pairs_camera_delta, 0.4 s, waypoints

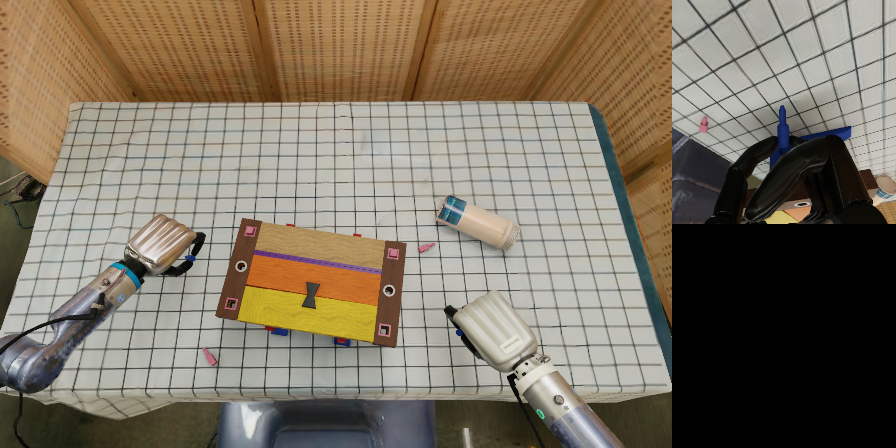R 212 182 668, -37 42 83, -49 -85 21, 11, tips -19 102 102, -40 114 132, -40 85 90, -52 87 72, -66 87 59. L -279 68 769, 40 46 79, 43 -86 29, 10, tips 13 98 104, 38 111 133, 33 85 81, 45 87 64, 61 89 53. Camera 850, -1 -38 -93

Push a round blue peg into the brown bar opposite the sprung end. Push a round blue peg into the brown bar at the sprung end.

R: position x=-61 y=-47 z=-18 rotation rx=-11.6 ry=-17.8 rz=+11.2 grip=-11 thumb thumb_x=+0 thumb_y=+0 thumb_z=+0 index index_x=+0 index_y=+0 index_z=+0 | L: position x=+46 y=-11 z=-56 rotation rx=-8.4 ry=+18.2 rz=-12.9 grip=-10 thumb thumb_x=+0 thumb_y=+0 thumb_z=+0 ring ring_x=+0 ring_y=+0 ring_z=+0
